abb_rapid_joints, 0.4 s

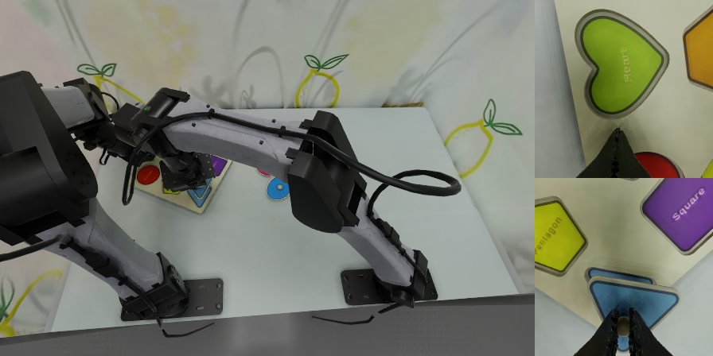R joints 62 138 127 -75 5 47, 239 190 58, 10 1 -99, 25 -97 2, 10. L joints 24 106 66 -41 17 56, 344 324 23, 25 -22 -94, -57 -82 4, 0. Camera -29 58 578, 47 -6 -88, -6 -100 4
T_ROB_R: MoveAbsJ [61.9,138.1,126.9,-75.3,5.1,46.7], vmax, fine, tool0;
T_ROB_R: g_MoveTo 9.8;
T_ROB_L: MoveAbsJ [23.8,105.8,65.9,-41.1,17.5,56.4], vmax, fine, tool0;
T_ROB_L: g_MoveTo 0.0;

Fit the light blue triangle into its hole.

T_ROB_R: MoveAbsJ [62.6,138.4,123.8,-72.3,6.2,48.1], vmax, fine, tool0;
T_ROB_R: g_MoveTo 0.0;
T_ROB_L: MoveAbsJ [23.5,106.4,65.2,-38.8,16.4,56.4], vmax, fine, tool0;
